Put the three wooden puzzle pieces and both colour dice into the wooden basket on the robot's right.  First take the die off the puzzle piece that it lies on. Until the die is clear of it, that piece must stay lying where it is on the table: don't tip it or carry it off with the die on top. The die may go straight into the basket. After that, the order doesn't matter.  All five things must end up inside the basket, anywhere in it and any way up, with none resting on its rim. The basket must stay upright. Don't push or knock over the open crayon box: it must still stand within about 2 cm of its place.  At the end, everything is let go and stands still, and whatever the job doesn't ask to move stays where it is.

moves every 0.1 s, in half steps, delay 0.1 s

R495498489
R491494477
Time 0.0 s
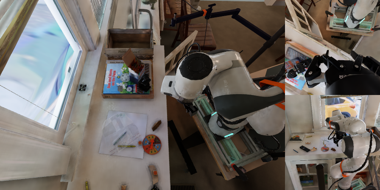C563 R547650314518597516545507411088e653569317

R477488444498504504500
R464480416497506506500
R448470381495508509500
R437466360493510509500
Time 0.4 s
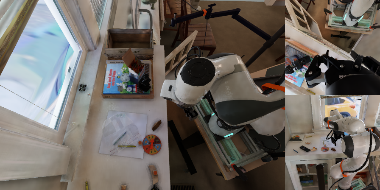C563 R545649307516597515544507410088e651568317

R430468347493514509500
R425472344493516509500
R423480344491516511500
R423486344491516511500
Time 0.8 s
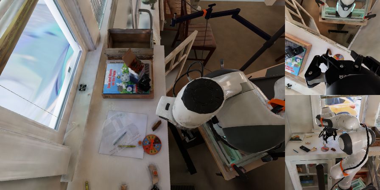C563 R535644282510599510538506408088e642566313

R425498344489516509500
R427508343489516509500
R428528345489516509500
R430546349491516507500
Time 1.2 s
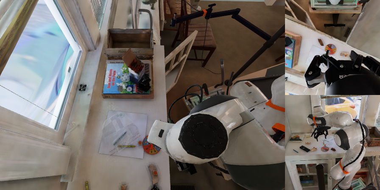C563 R526645259503600505532504405088e631564308

R438568370491514505500
R447582389492512503500
R458582420494510501500
R469576443496508500500
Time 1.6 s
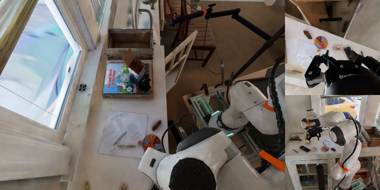C563 R518657242500600501528501404088e621565302

R480554464496506500500
R487538477
R495518489
R499506492
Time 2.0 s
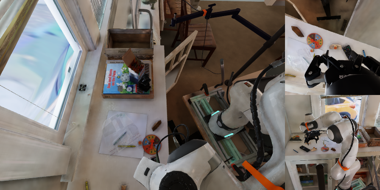C563 R516665238500600500526500404088e615565300

R501500494
R504498496
R504498496
R504498496
R504498496
R504498498
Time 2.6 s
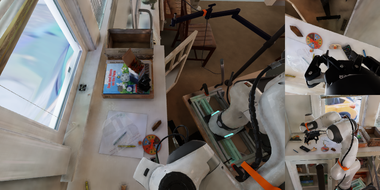C563 R515665238500600500526500403088e614566299

hold
hold
hold
hold
R499500510500504500460
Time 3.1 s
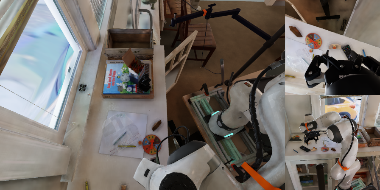C563 R516665237500600500525500403088e614566299

R496500519500508500460
R493514527500520500460
R490528533500530500464
R493546529500532500474
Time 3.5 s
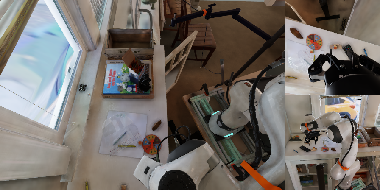C563 R515666239500600500519500402060e614566299

R494560521500530500484
R495562513500520500494
R495558507502510498500
R493546505
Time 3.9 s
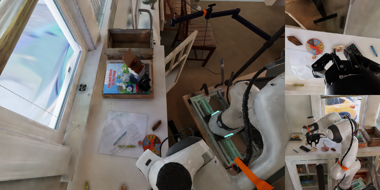C563 R515673242499600499506499400039e614566299

R490534503
R490520503
R490512503
R491508505
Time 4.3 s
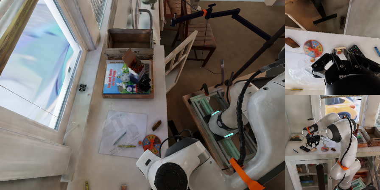C563 R515677242500600499504499400039e612566299

R491508505
R493508505
R493506505
R493506505
R492502503
R494500503
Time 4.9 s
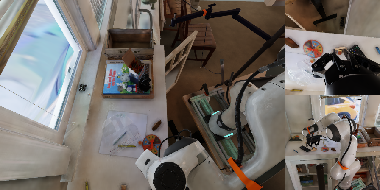C563 R515678242500600500504500400039e611566298

R494498501
R496496498
R498496498
hold
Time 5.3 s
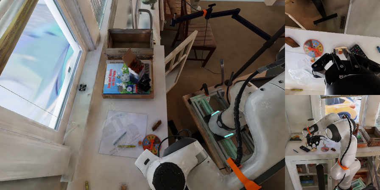C563 R514678242500600500504500400039e611566298

hold
hold
hold
R502500500500500500462
R502500500500500500461
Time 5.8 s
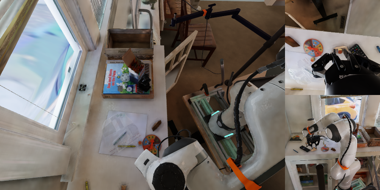C563 R514678242500600500504500400037e611566298

R502500500500500500464
R502502500500500500474
R502500500500500500484
R502500500500500500484
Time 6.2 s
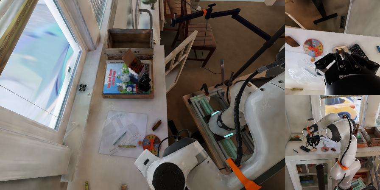C563 R514678242500600500505500400016e611566299

R502486502500500500484
R502472504
R503436524500504500490
R505404546
R508376582500514502490
R511360607498520502490
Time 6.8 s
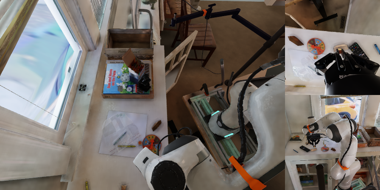C563 R513671245500600501502501400016e613566300

R514364633498528504490
R517374645498530504490
R520394653498534502490
R520408655498536502490
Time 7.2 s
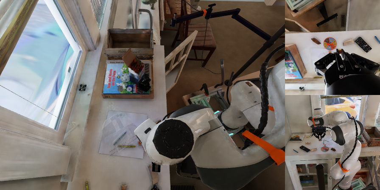C563 R513649267498600501487500401016e626564307

R519424659498540504490
R517434661498542504490
R517442663498544504490
R517446663496544504490
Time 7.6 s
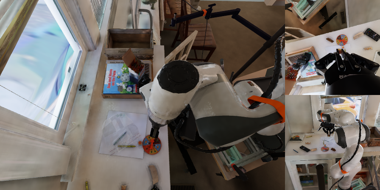C563 R513639289497600501469500405016e634565310

R515450663496546504490
R513452664496546504490
R509456664496548504490
R507460664496548502490
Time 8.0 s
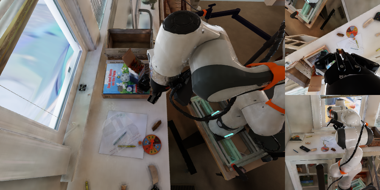C563 R514632315494600500447497415016e639565312

R503466665496548502490
R499472665496548502490
R493482666496548502490
R487492667496548500490
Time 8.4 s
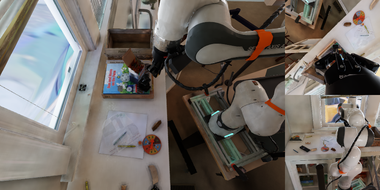C563 R516626345491600500425493434016e637565313

R477504668496548500490
R469512669496548500490
R457524666494546503490
R447532663495546505490
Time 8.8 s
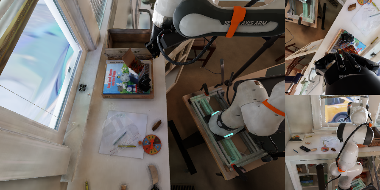C563 R515627371491600502411493454016e628565315

R434546661493544507490
R426556658493544507490
R415568653493542507490
R409578650495540505490
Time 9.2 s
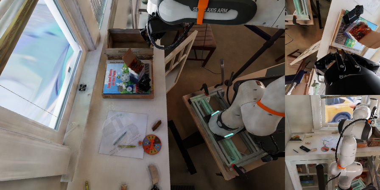C563 R510634391489599501404490473016e614566319

R404590642495538505490
R399598639495536505490
R399608633496532504490
R400614628496528504490
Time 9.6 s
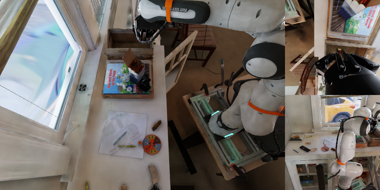C563 R498650413488599500401488494016e591576328

R407614616498518504490
R412614605498510504490
R421606584499504506490
R430596569499502506490
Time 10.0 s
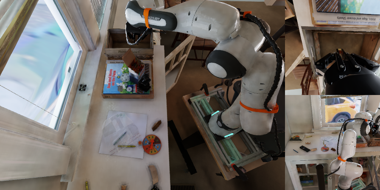C563 R488668427489599501401489502016e576589337

R444580551499500508490
R454566538499498508490
R465544526499498508490
R474528517497498508490
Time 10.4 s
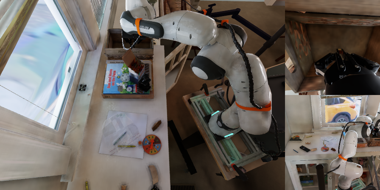C563 R483679432490600502401490503016e570598342

R479512512497498510490
R483502510497500510490
R487498508497500510490
R487496508497500510490
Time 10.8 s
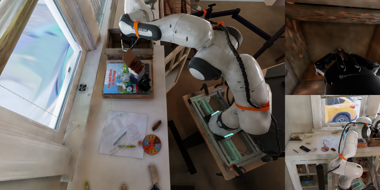C563 R481682433490600502401490503016e568601343

R489498507495500509490
R489498505495500509490
R493500505497498506490
R495502505
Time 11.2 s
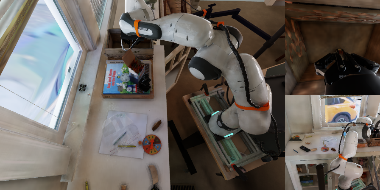C563 R480681434488599501401487504016e569601344

R496502502
R496502500
hold
hold
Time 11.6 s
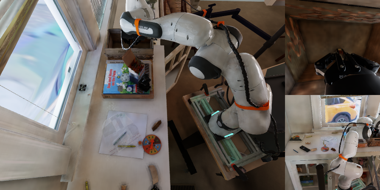C563 R480681434486599500401486503016e569601345

hold
hold
hold
R502500500500500500514
R502500500500500500511
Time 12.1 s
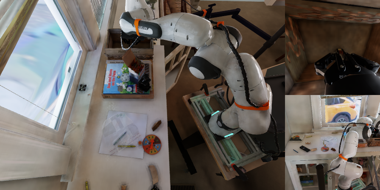C563 R479681434486599501401486502016e569601345

R502500500500500500511
hold
R504486500
R508474497
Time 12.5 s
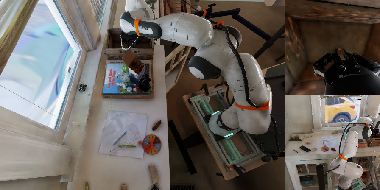C563 R479681434486599501401486502027e569601345

R520438484
R532406468
R554374441
R575356415
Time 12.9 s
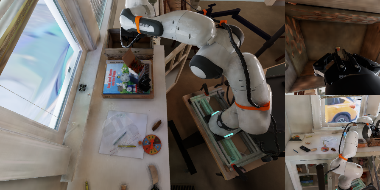C563 R479672434484599502401484502027e572596342

R592356389495506495500
R602364371493512493500
R608382356493518491500
R611398348491522491500
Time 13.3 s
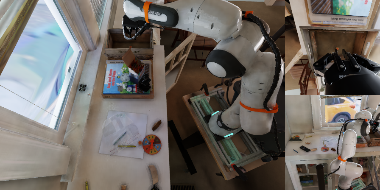C563 R487649421485599503401485503027e582583333

R610414340491524491522
R609426334491526491523
R607436330493528493520
R605444327493530493510
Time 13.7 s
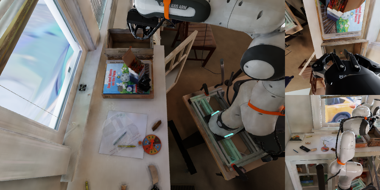C563 R498635401488599502402488514049e599571323

R598454319493530493500
R593460316493530493500
R583472315495530493500
R575482316497532492500
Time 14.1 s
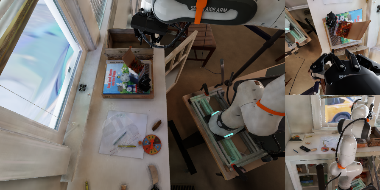C563 R506627379490599501404490526049e616566318

R567498319499532492500
R560510322499532490500
R554530329501532490500
R551542335501534490500
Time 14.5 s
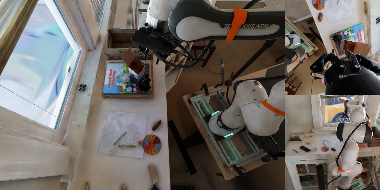C563 R511624351492600499408493539049e630564314

R548562343503534490500
R545576350503532492500
R538596361501532494500
R533610369502532496500
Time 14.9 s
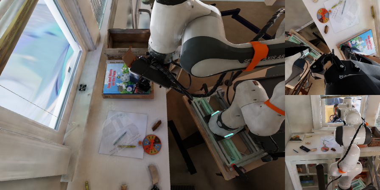C563 R515634323498600500414498552049e635565310

R530628382500530498500
R528638392500530498500
R528640410498526498500
R524638427498524498500
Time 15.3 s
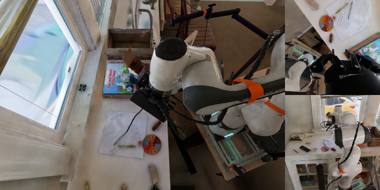C563 R517653306499600501421499561049e635565308

R520622447500520498500
R515606460500516498500
R513576474500512498500
R510554483498510500500
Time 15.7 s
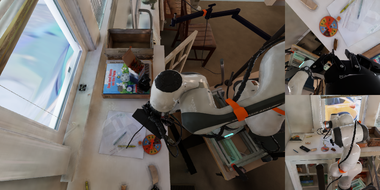C563 R518668300500600501424499565049e632564307

R509530489498508500500
R509516493498506500500
R511506493500506500500
R511504493500506500500
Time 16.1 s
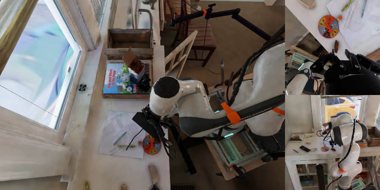C563 R518672299500600501425500566049e630564307

R511504493500506500500
R511504493500506500500
R511504495
R510502497
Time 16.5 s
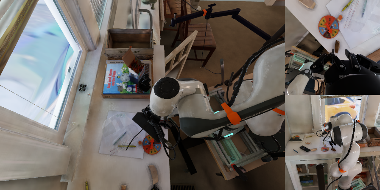C563 R519673298501600501426500567049e630564307

R506500499
R504496500
R502496500
hold
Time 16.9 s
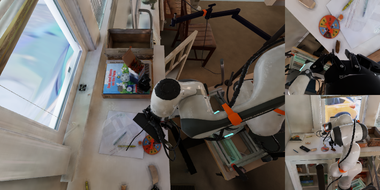C563 R519673298501600501427500568049e630564307

hold
hold
hold
hold
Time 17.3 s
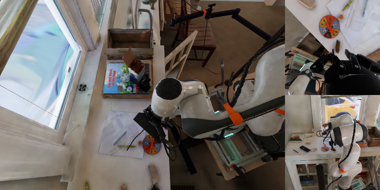C563 R519673298500600501427500568049e631564307

R498510500
R498518498
R498536498
R496552496
R494558497
R494558497
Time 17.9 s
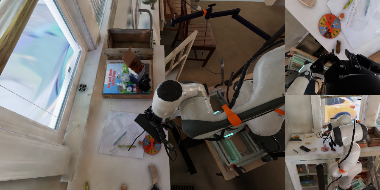C563 R520678298499600501427499568049e630564307

R492546497
R492534497
R492522497
R494514499
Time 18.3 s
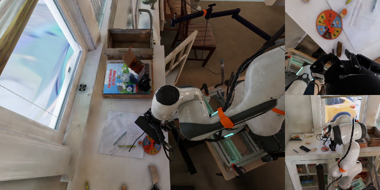C563 R520683297500600500427500568049e627564307

R494510499
R494508499
R494506499500500500460
R494504499500500498460
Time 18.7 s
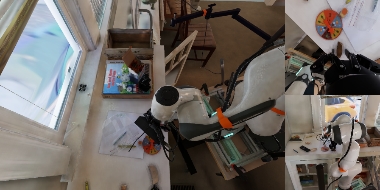C563 R519684297500600500427500568047e626564307

R496504498500500498460
R496504498500500498464
R496504498500500498474
R496504498500500498477
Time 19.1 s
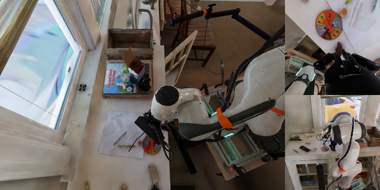C563 R519684297500600500427500568024e626564307

R496492500500500498477
R498478502500500498477
R506442515
R516408530500498498490
R531376561498492500490
R544356587498486502490
